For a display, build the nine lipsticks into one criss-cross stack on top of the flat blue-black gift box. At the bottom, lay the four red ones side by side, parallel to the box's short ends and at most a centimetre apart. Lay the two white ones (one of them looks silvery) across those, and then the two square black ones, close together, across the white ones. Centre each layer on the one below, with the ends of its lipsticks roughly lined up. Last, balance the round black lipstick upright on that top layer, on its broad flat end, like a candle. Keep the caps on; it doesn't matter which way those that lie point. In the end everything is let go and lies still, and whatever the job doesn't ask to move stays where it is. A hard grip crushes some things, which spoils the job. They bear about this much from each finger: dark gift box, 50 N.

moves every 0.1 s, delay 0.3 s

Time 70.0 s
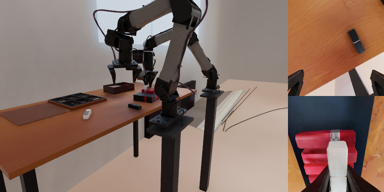C514 R507558524498600500413498549020 L475538457492597524594499534089

R500505502500500500520 L447516487497465495500
R500504502500500500520 L446515486496458495500
R500494501500500500513 L449514486495453495500
R499482501 L453515484494449494500
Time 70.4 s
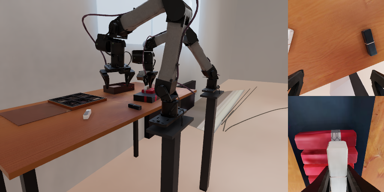C514 R507558524498600500413498549023 L466543452494598520587495550089

R497467501 L457516483494447493500
R496456501 L459517483493446492500
R508460510500506500500 L466517483493450492500
R524471520499511499500 L472517484493454492500
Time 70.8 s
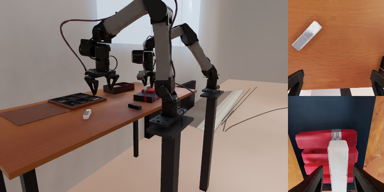C514 R507557524498600500413498549039 L450548449493599513556493583089

R543478536498520499500 L484520486494463493500
R550473548497528504500 L490523488495471494500
R549470553495533510514 L498524491495482495500
R544473552495535514514 L498522493496489497500
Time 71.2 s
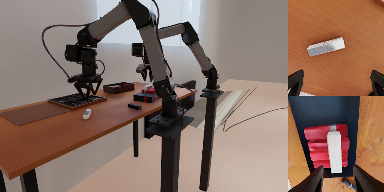C514 R509548526498600500415498553039 L438553446495600506512495599089

R541481549494535514526 L498515495497494499500
R540486548494535513519 L499511495497496499500
R540489548494534513524 L502510494497497498500
R541490548494534513515 L504510494497498497500
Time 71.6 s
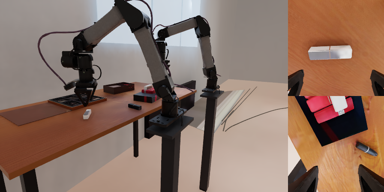C514 R529542544495600500438497578057 L436558445498600504495496600089

R540491544494531513511 L504510493497498497500
R537493541495529512500 L504510493496498497500
R529495533496523511500 L505510494496498497500
R523497527496519510500 L505510494497498497500
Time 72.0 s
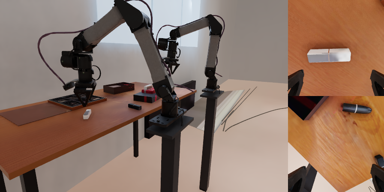C514 R546541561486599500473496596086 L435558445497600504493496600089

R513498518497512509500 L505510494497499497500
R507499511498508508500 L505510494497499497500
R500497504499503507500 L505509494497499497500
R497496501500500506500 L505509494497499497500
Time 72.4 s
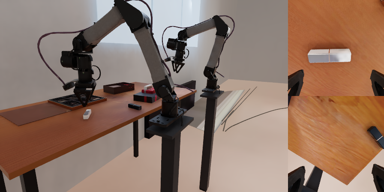C514 R559541573481598502502498600089 L435558445497600504493496600089

R495494500500499506500 L505509494497499497500
R496494500500499505500 L505510494497499497500
R496494500500499505500 L505509494497499497500
R496494500501499505500 L505508495497499497500
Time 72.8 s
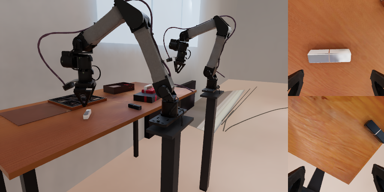C514 R561542575479598502507500600089 L435558445497600504493496600089

R496494500501499505500 L504507495497499497500
R496495500501499505500 L504507495497499498500
R496495500501499505500 L503507495497499498500
R496494500501499505500 L503507495497499498500
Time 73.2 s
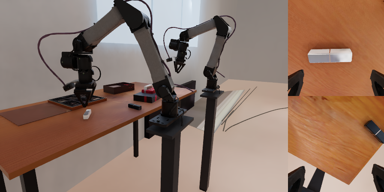C514 R561542575479598501507500600089 L435559445497600503493496600089

R497494499501499504500 L503506496497499498500
R497494499501499504500 L503506496497499498500
R497494499501499504500 L503506496497499498500
R497495500501499504500 L503506496498499498500
R497495500501499504500 L503506496498499498500
R497495500500499504500 L503505497498499498500
R497496499500499504500 L503505497
R497496499500499504500 L503505497
R497496500500499504500 L503505497
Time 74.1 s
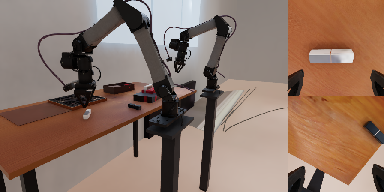C514 R560541575478598502507500600089 L435559444498600503492497600089

R497497500500499503500 L503504497
R497497500500499503500 L503504497
R497497500500499503500 L503504497
R497497500500499503500 L503504497
R497497500500499503500 L503504497
R497497500500499503500 L503504498
R498497500501499503500 L503503498
R498498500 L502502499
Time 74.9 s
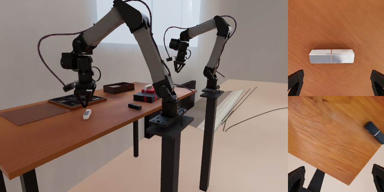C514 R560541575477597502507500600089 L435560444498600502492498600089

L502501499
hold
hold
hold
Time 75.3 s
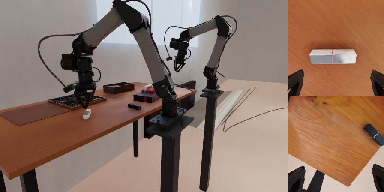C514 R560540575475597502507500600089 L436560444498600501492499600089

L500507498
L499513496500500501500
L498519496
L496521496
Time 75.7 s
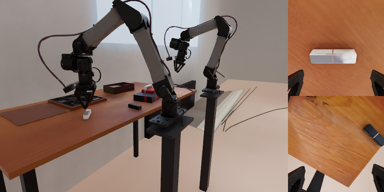C514 R560540575475597502507500600089 L436561444499600501492499600089

L494519499
L494517500
L493513501501501502500
L492509501501501501500
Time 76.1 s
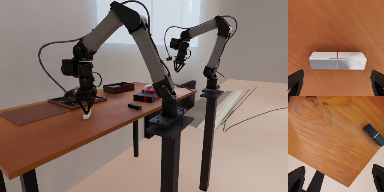C514 R560540575475597502507499600089 L437567442500600500490500600089

L493505501
L493501502
L492497503
L493496503
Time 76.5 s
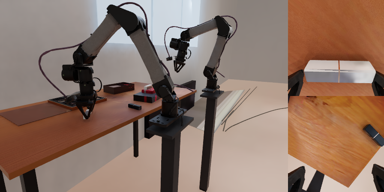C514 R560540575475597502507499600089 L437572441501600500490500599089

L493496503
L493496503
L493496503
L493496503
L493496503
L493496503
L494497502
L497498501
hold
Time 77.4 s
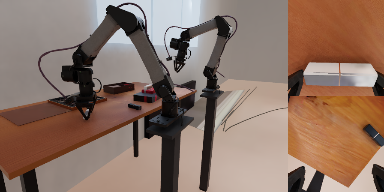C514 R560540575475597502507499600089 L437572442501600500490500599089

hold
hold
L500500501500500500483
L500500501500500500483
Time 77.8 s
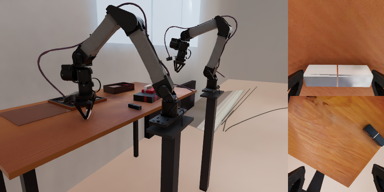C514 R560540575475597502507499600089 L436571442500600501491499600089

L500500501500500500491
L500500501500500500494
L500500501500500500494
L500500501500500500494
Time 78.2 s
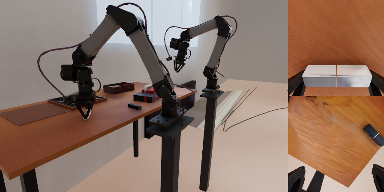C514 R560540575475597502507499600089 L436571442500600501491499600079

L500488501500500500504
L500476500
L509463508500501500500
L519453515500503500500
L538450533500507500500
L552451548500510500500
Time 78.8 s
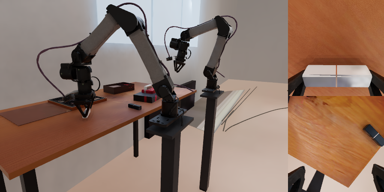C514 R560540575475597502507499600089 L435569442499600501491499600079

L563461557500511499500
L570472555499511497500
L572481552498509496500
L570484551498508497500
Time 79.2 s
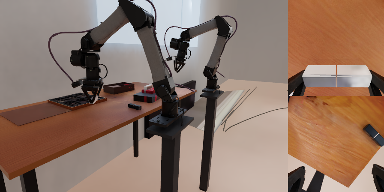C514 R560540575475597502507499600089 L444555455497600502503498600079

L569485551499508498500
L567484552499507499500
L564483554500507500500
L561484556500507500500
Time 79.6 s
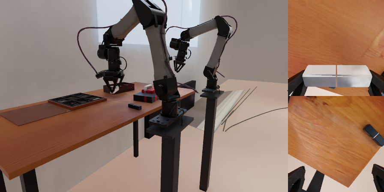C514 R560540575475597502507499600089 L466550475499600501521499598079

L561491554498507499500
L562498552496507498500
L558500547496507498500
L555499543496506499500
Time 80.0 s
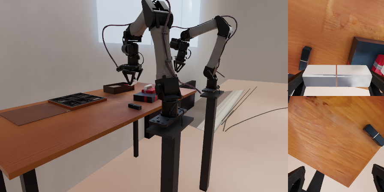C514 R560540575475597502507499600089 L487545496498600504536496593079

L543503531496504499500
L534507522496503499500
L519514506495500499500
L509517498496498499500
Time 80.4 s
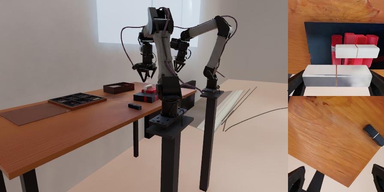C514 R560540575475597502507499600089 L507544515499600505548496588079

L503512494497498499500
L502509494498498500500
L502505496
L502504496
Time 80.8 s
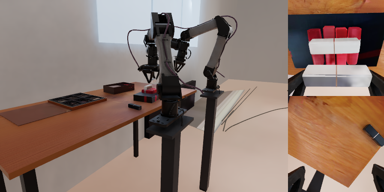C514 R560540575475597502507499600089 L513548520500600503551498586079

L502504495
L502504495
L502504495
L502503495
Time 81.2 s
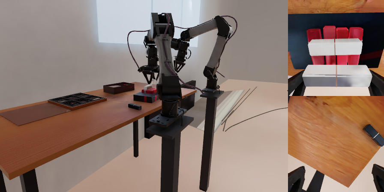C514 R560540575475597502507499600089 L513548520500600503550498586079

L502503495
L502503495
L502503495
L502502495
L502501496
L501500498
L501499499
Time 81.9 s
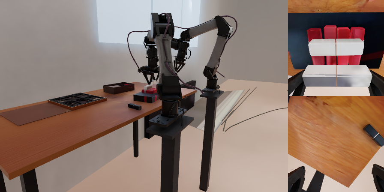C514 R560540575475597502507499600089 L513549519500600502549498587079

L501499499
L501499499
L501499499
L501499499
L501499499
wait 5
L498503500
L495507500
L495511501
L495513503
L494513505
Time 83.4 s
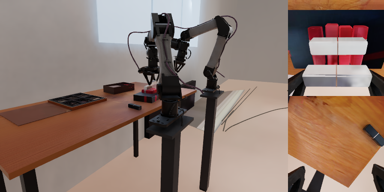C514 R560540575475597502507499600089 L513550518500600501549499587079

L494514506501499500500
L496513505
L498513504
L498512503
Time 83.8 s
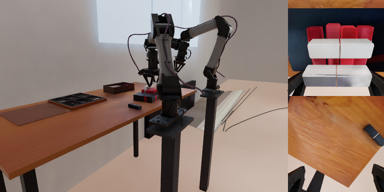C514 R560540575475597502507499600089 L513553518500600501549499587079

L497509503
L497508502
L497507502
L496507501
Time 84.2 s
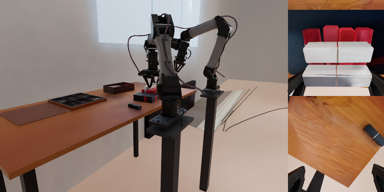C514 R560540575475597502507499600089 L513554519500600501549499587079

L496507501
L497507501
L497507501
L497507501
L496507501
L497507501
L498506501
L498505501
L498505501
L498505501
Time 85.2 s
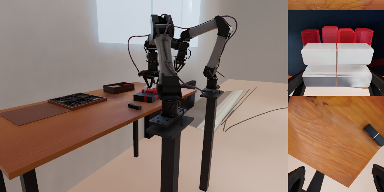C514 R560540575475597502507499600089 L513555519500600501549499587079

L498505501
L498505501
L498504501
L499502501
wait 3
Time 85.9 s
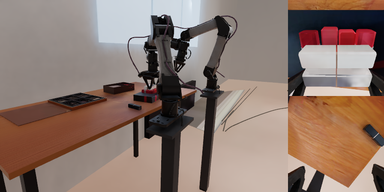C514 R560540575475597502507499600089 L513556519500600501549500587079

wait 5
R498505509499503499500 L499500501
R496511518499505498500 L499502500
R491519534497516495500 L499501500500500500514
R486524546497526493500 L499501500500500500511
R482523554498537491500 L499490501500500500508
R482521557499543490500 L500478501
R485519552500545489500 L500464501
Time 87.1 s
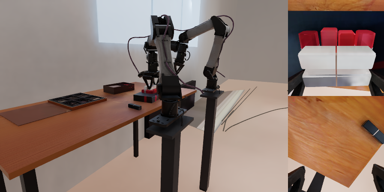C514 R560545579480598500515503599089 L513556519500600501549499587085

R490520546499544488500 L500456499
R494523534500536490500 L493463479498499501500
R499526525500529491500 L485471460497497503500
R502524515501519493500 L473476437497494505500
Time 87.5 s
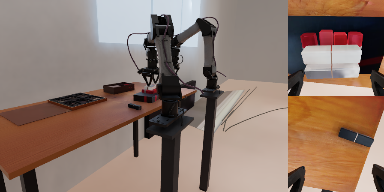C514 R554553594490599500551505586089 L512550522500600504548497587089

R501521512502512496500 L464471429501493508500
R500513511503507498500 L459471427505492510500
R501509509502504498500 L457475430507493512500
R504509506501503497500 L457482432507494512500
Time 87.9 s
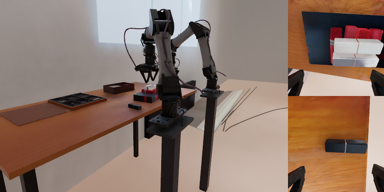C514 R553560599498600499571502570089 L507545509499600499543502590089

R505509505501502496500 L457487432506495512500
R505508504501502496500 L458490435505496512500
R505508504501502496500 L460492438505497512500
R505508504500502496500 L466494449504499511500
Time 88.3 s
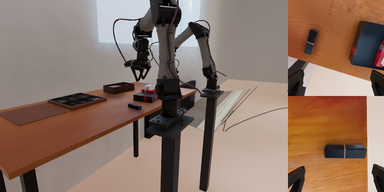C514 R552561600496600501573502568089 L493539484490600502530501595089

R505508504500502496500 L471495457503501510500
R505508504500502496500 L479497473502504508500
R505508504501502496500 L485499482501505507500
R505507504501502497500 L492498492501505506500
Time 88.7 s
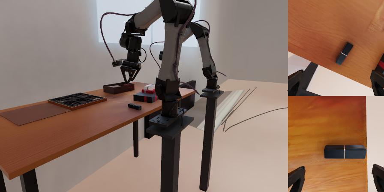C514 R552561600496600501573502568089 L481538462482598504518500598089

R505507504501502497500 L495496498501505505500
R505507503500501496500 L497494500501504504500
R505507503500501496500 L497493501501503504500
R505507503500501496500 L497494500501503504500
